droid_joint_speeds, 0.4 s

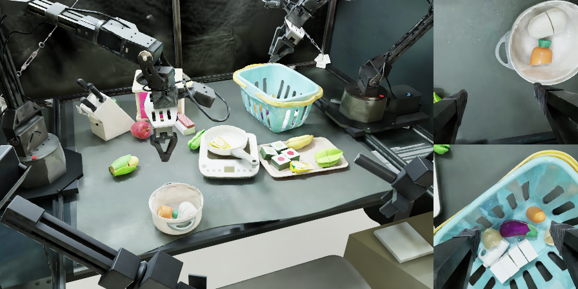R joints -22 -37 44 -1 47 6, 105 -199 212, 22 54 -81, 90 -43 -4, 59. L joints -32 -3 21 2 69 -26, -169 182 147, 1 -7 -100, -99 13 -2, 59. Camera -880 302 635, 79 -27 -56, -32 -95 0

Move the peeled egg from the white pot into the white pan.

[-0.07, -0.03, -0.10, 0.08, 0.32, -0.20, 0.00, -0.05, 0.03, -0.07, 0.02, 0.02, -0.06, 0.00]
